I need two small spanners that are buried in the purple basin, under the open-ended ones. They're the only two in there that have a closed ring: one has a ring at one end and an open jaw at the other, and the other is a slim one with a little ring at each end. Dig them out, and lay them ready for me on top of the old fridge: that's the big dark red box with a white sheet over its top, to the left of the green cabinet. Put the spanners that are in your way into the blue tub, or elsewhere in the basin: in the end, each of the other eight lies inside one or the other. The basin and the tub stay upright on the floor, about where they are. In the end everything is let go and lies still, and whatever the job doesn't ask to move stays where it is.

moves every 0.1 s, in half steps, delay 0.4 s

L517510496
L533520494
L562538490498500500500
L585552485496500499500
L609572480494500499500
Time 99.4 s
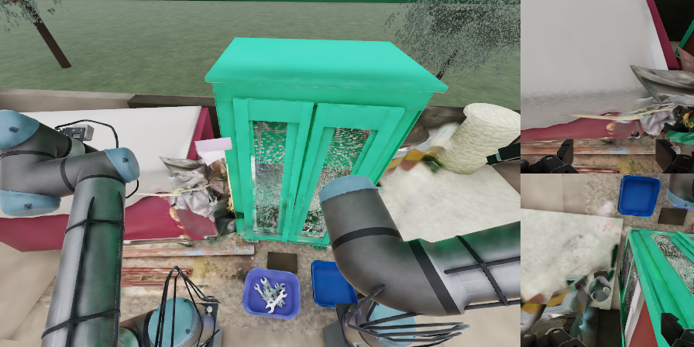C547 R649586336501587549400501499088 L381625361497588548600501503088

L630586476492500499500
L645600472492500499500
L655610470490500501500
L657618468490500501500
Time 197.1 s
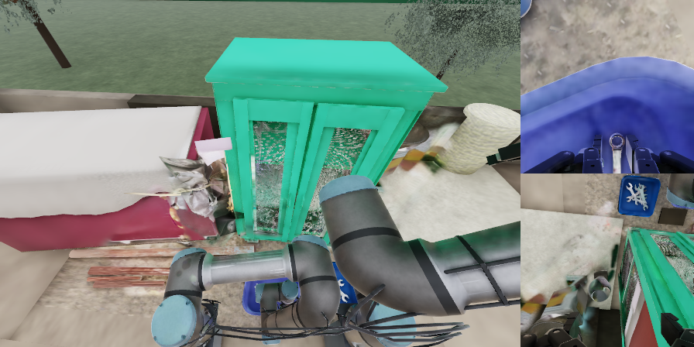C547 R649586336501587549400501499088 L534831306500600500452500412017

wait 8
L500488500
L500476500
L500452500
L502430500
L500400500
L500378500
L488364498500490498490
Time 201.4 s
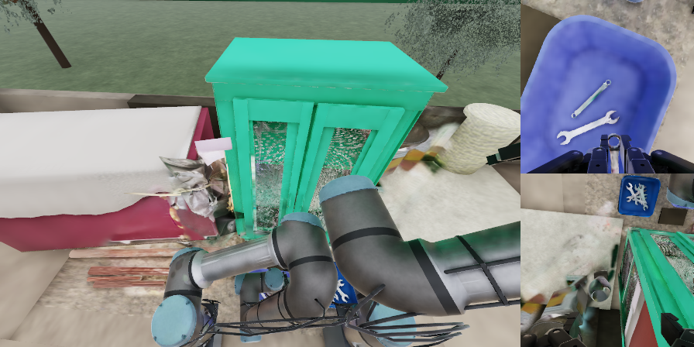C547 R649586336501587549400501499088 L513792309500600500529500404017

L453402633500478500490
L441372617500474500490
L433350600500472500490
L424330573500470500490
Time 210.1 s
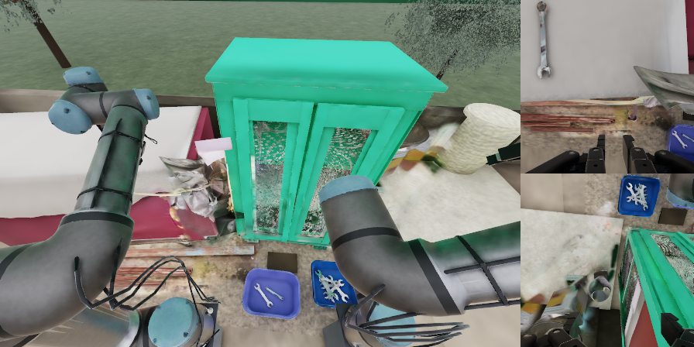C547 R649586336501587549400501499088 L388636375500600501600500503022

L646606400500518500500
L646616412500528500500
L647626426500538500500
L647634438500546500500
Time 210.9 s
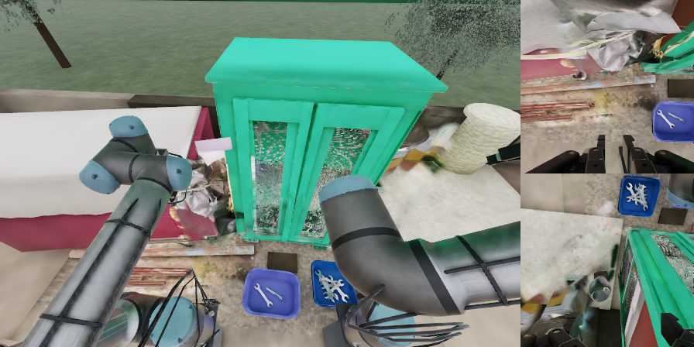C547 R649586336501587549400501499088 L423658350500600501599500487022

L640654474498568500500
L640654474500568500500
L639656473500572502500
L639656473500572502500
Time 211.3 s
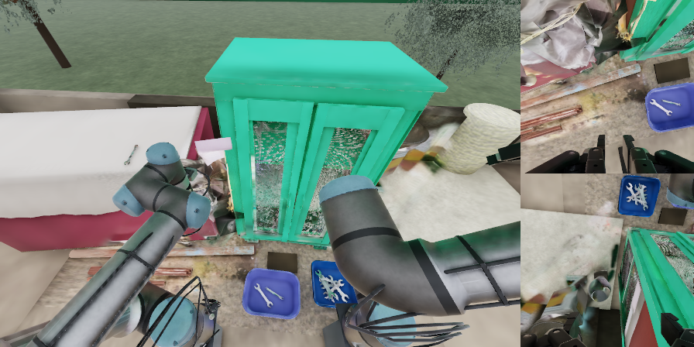C547 R649586336501587549400501499088 L439674347500600501594500466022

L635658473500574502500
L633660471500576502500
L629662470500576500500
L627664468500578500500
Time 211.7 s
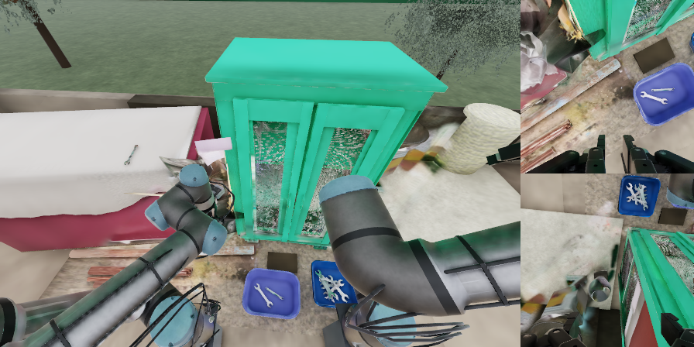C547 R649586336501587549400501499088 L458694344500600501578500437022

L623664465498578500500
L622666463498578502500
L616668460498576502500
L612672458500576502500
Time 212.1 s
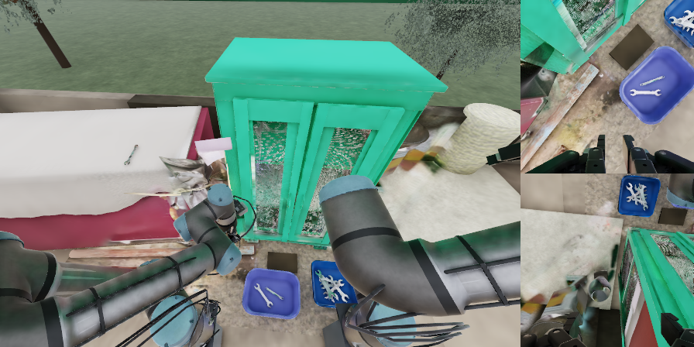C547 R649586336501587549400501499088 L474713341501600501554500416022

L607674455500574502500
L601678454500574500500
L597680452500572500500
L593680451500570500500
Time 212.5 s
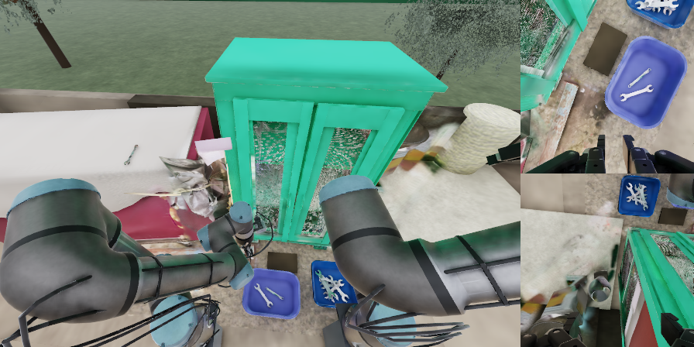C547 R649586336501587549400501499088 L488731338500600500529500404022

L587682451500566500500
L583684452500564500500
L575690451500560502500
L567694452500558502500
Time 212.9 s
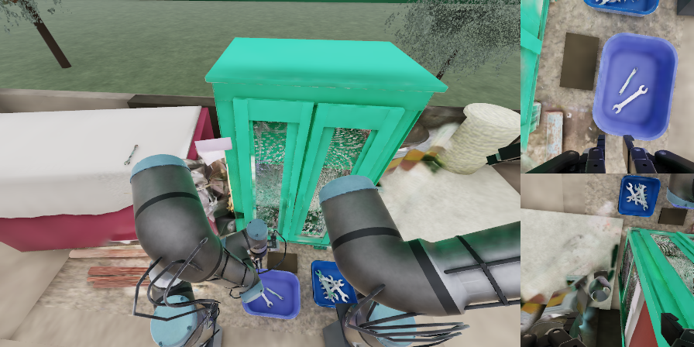C547 R649586336501587549400501499088 L500752333500600500498500400022

L554690455500552502500
L544686459500548500500
L531668464500538500500
L522652469500528500500
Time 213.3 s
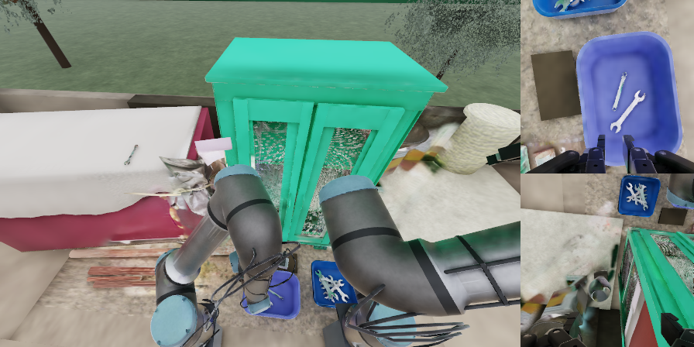C547 R649586336501587549400501499088 L512777327500600500469500405022

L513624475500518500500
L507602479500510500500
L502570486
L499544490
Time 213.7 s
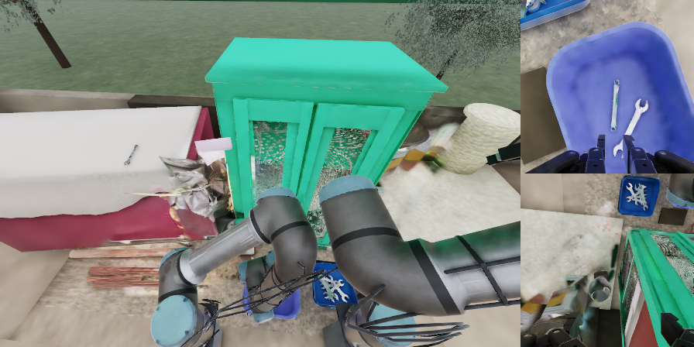C547 R649586336501587549400501499088 L517795323500600500455500411022

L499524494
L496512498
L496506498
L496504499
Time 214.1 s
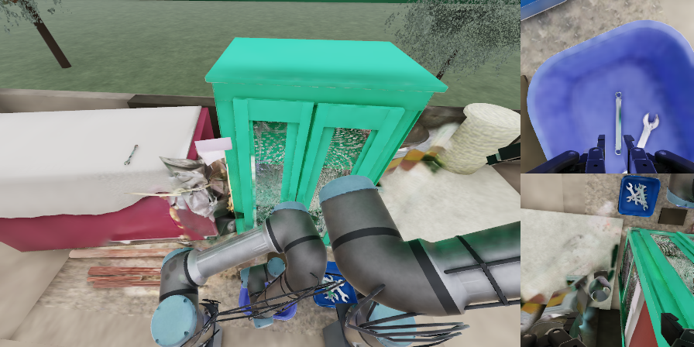C547 R649586336501587549400501499088 L518806321501600500451500413022

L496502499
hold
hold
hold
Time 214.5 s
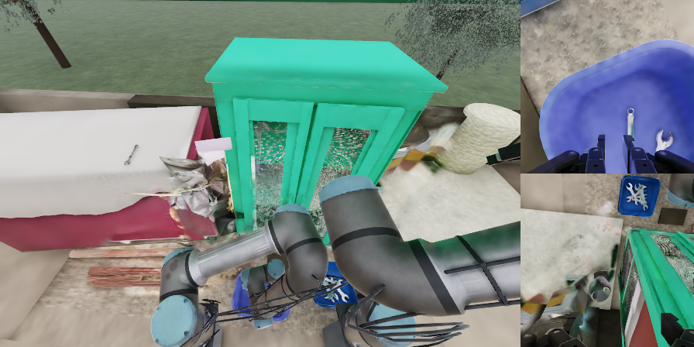C547 R649586336501587549400501499088 L518808320501600500451500413022

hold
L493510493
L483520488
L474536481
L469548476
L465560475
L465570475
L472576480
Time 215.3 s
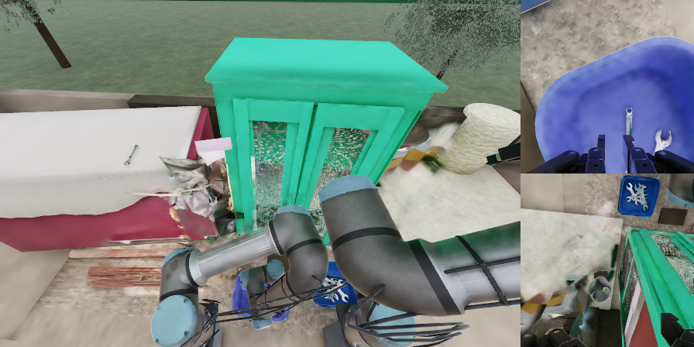C547 R649586336501587549400501499088 L516810319500600500451500413022

L478578483
L485574488
L491568493
L495558495
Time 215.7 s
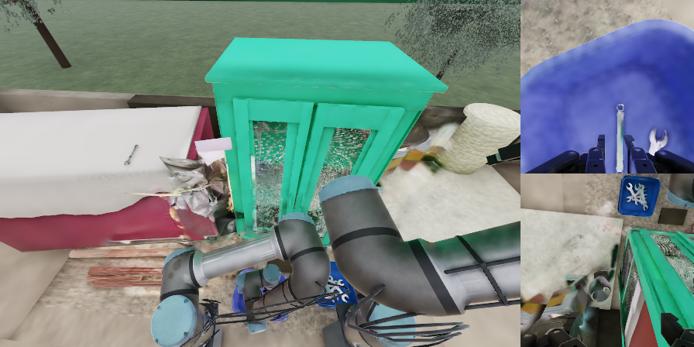C547 R649586336501587549400501499088 L512817316500600500451500413022

L498550498
L500540498
L500532498
L502522500
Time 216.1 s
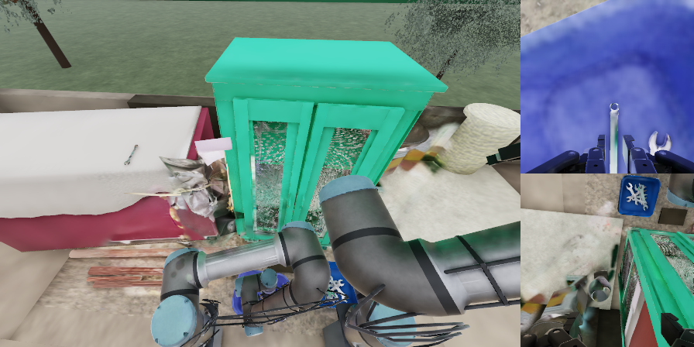C547 R649586336501587549400501499088 L510826315500600500451500413022

L502516500
L502508500500500500478
L502506500500500500478
L502502500500500500478
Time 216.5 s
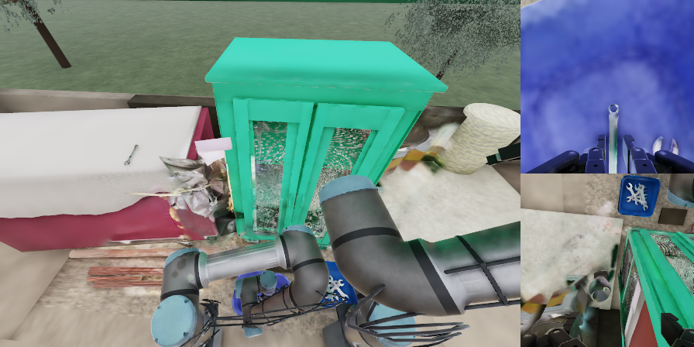C547 R649586336501587549400501499088 L510830315500600500451500413022

hold
L500502500500500500490
L500500500500500500491
L500500500500500500491
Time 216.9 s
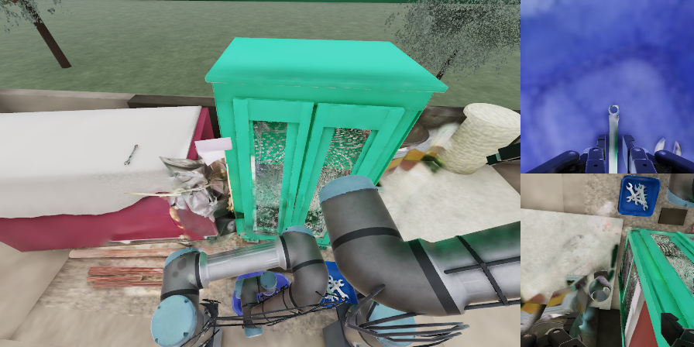C547 R649586336501587549400501499088 L510831315500600500451500413010

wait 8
L500488500
L500476500
L500450500
L502428500
L502398500
L502374500
L493350509500492500491
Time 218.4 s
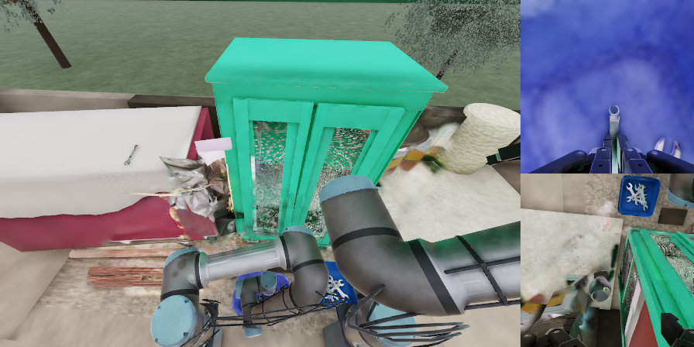C547 R649586336501587549400501499088 L510830315500600500451500413010

L484330516500484500491
L466322532500464500491
L450320544500446500491
L437330554500434500491
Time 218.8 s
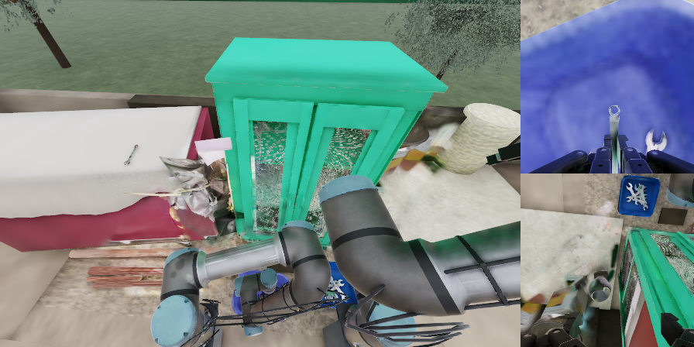C547 R649586336501587549400501499088 L510815315500600500452500412010

L430340560500428500491
L430360558500434500491
L435378554500442500491
L446402545500456500491
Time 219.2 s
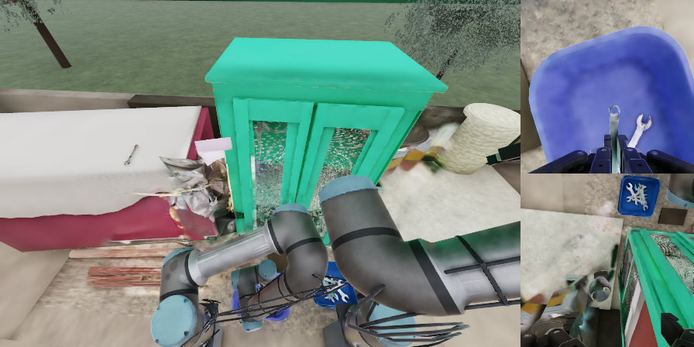C547 R649586336501587549400501499088 L506796319500600500466500406010

L455420537500466500491
L469446524500478500491
L480466516500488500491
L489480509500494500491
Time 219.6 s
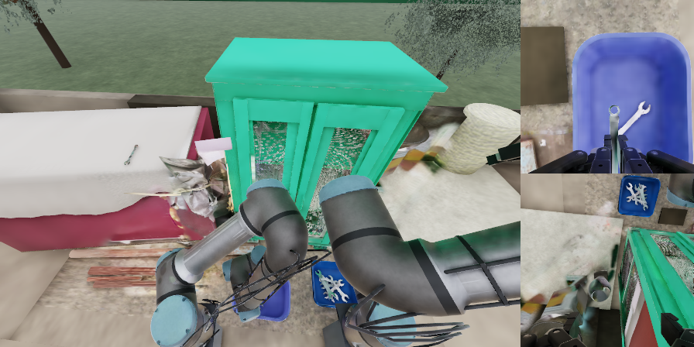C547 R649586336501587549400501499088 L498780326500600500492500400010

L496490503
L498494502
hold
hold
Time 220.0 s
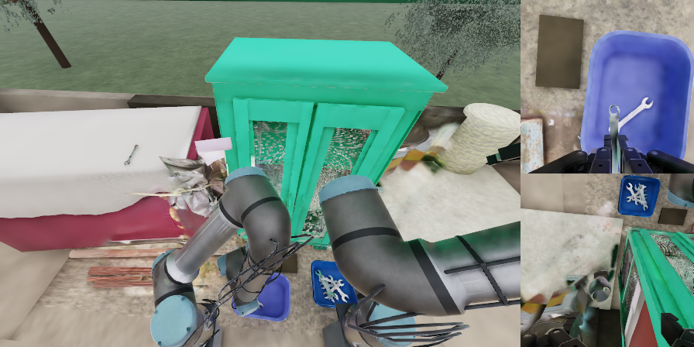C547 R649586336501587549400501499088 L495774329500600500500500400010

hold
hold
hold
hold
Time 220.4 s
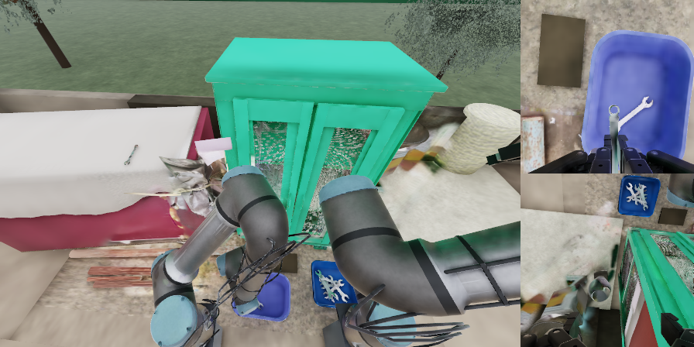C547 R649586336501587549400501499088 L494773329500600500501500400010

L498484504500496500491
L493466507500494500491
L486440512500488500491
L482420516500484500491
L473396521500478500491
L467378524500474500491
L456356529500468500491
